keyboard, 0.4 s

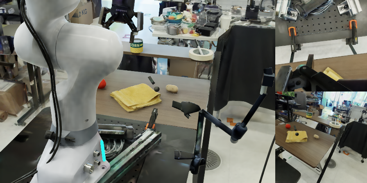R -64 377 1053, -14 96 -25, -93 -4 36, 89. Camera 732, 0 48 88, 100 0 0

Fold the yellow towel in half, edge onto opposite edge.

> a3 f30 w23 i2 q7 l3 x43
